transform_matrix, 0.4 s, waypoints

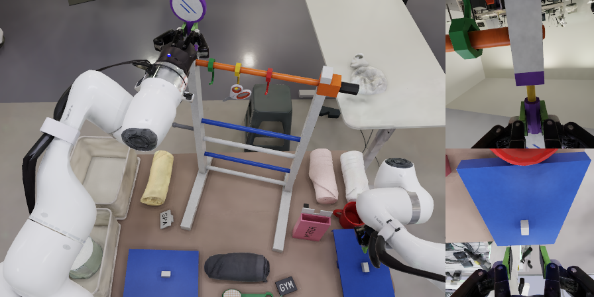R 330 -490 134, -39 -2 -92, 4 -100 0, 42. L 704 60 701, 97 -25 -1, 25 97 0, 19. Camera 3 -10 1233, 55 0 -84, -1 -100 0
right matrix: 0.920 0.038 -0.389 0.330 0.034 -0.999 -0.017 -0.490 -0.390 0.002 -0.921 0.134; gripper: 0.042
left matrix: -0.007 0.252 0.968 0.704 -0.002 0.968 -0.252 0.060 -1.000 -0.004 -0.006 0.701; gripper: 0.019

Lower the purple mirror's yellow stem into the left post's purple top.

right matrix: 0.920 0.038 -0.390 0.330 0.034 -0.999 -0.017 -0.490 -0.390 0.002 -0.921 0.134
left matrix: -0.008 0.250 0.968 0.704 -0.004 0.968 -0.250 0.060 -1.000 -0.006 -0.007 0.690; gripper: 0.000
